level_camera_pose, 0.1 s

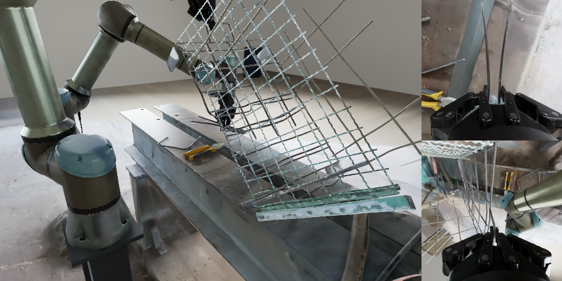R 4 -14 1011, 51 85 16, -65 25 72, 7. L 71 426 1178, -1 100 0, 63 1 77, 36. Camera 472, 0 39 92, 100 0 0
R501496503551585516435525572007 L518607545499600500563501577036

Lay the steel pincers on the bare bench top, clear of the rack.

R501496503551585516435525572000 L518603545500600500563500577000
